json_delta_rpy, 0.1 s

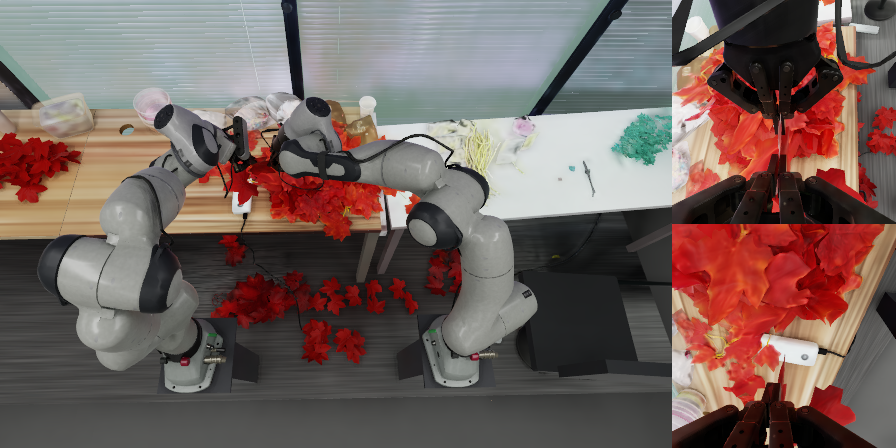R 542 168 241, 7 47 -88, -98 -12 -15, 3. L 526 222 283, 21 -43 -87, -98 -11 -18, 4. Camera -175 -14 1323, 41 -3 -91, -2 -100 2

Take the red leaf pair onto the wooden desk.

{"right": {"position": {"x": -0.5, "y": 0.3, "z": 0.0}, "grip": 0.00}, "left": {"rotation": {"roll": 0.1, "pitch": 0.0, "yaw": 0.2}, "grip": 0.00}}
